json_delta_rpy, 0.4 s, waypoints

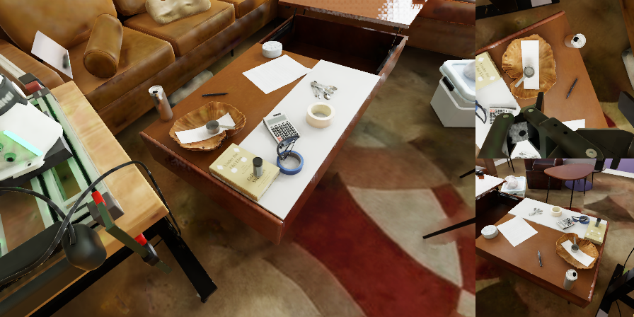R 422 125 549, -6 17 -98, 22 96 15, 87. Camera 149 -591 699, 35 51 -79, 76 -65 -9

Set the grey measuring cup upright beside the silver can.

{"arm": {"position": {"x": 23.4, "y": -35.5, "z": -167.9}, "rotation": {"roll": -4.5, "pitch": -1.7, "yaw": -4.7}, "grip": 1.00}}
